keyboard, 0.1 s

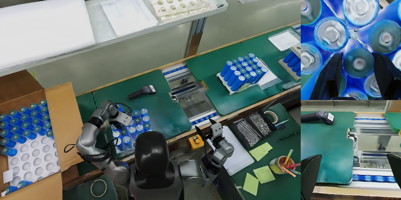R 271 903 345, -43 28 86, 90 3 44, 82. L -154 914 344, 28 94 -17, -48 -1 -88, 37. Camera 1059, -1 88 48, 100 1 0

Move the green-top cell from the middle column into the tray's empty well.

L> x13
